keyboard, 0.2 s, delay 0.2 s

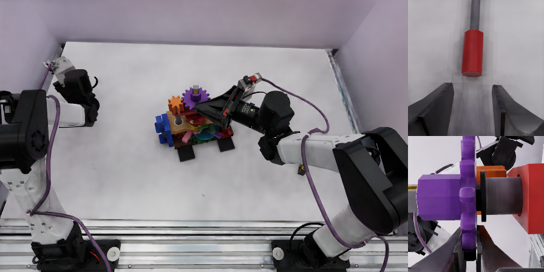R 6 502 345, -89 0 46, 0 100 1, 7. L -434 669 509, -65 33 68, 72 0 69, 29. Camera 704, 3 89 46, 100 -3 0

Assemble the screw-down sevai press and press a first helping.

R> d2 f1 s1 i1 q1 z13 L> x1
